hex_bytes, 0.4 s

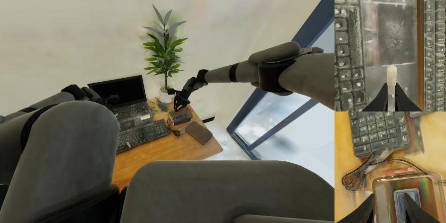R 56 443 452, -45 84 -29, -20 22 95, 29. L -340 466 412, 39 92 -6, 32 -19 -93, 7. Base. Camera 569, 0 72 70, 100 0 0

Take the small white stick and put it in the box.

89A7CF7FD89C9C78BDAB19988C7847794A1472FFFF800800800
